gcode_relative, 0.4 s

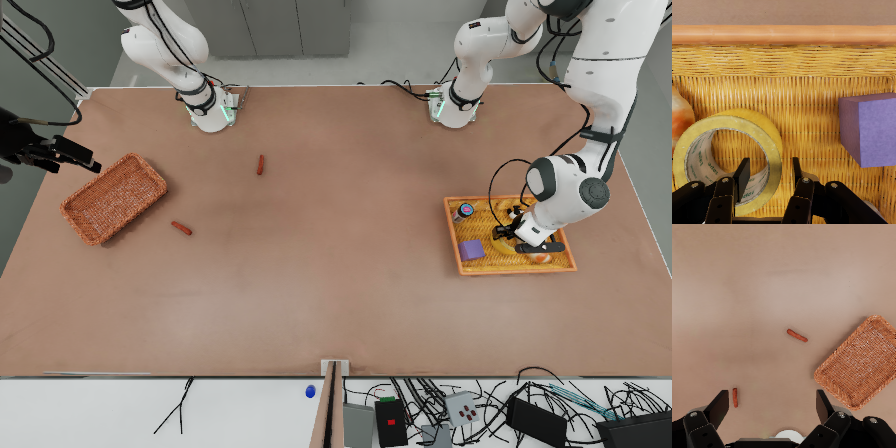R 532 -519 467, -8 3 -100, -3 -100 -2, 89. L 566 594 61, 0 0 -100, 3 -100 0, 45. Camera 822 25 938, -33 -1 -94, 0 100 -1

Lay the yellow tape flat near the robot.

T2 G91 G1 X-0.4 Y0.0 Z-6.3 A0.0 B0.0 C0.0 S45.0
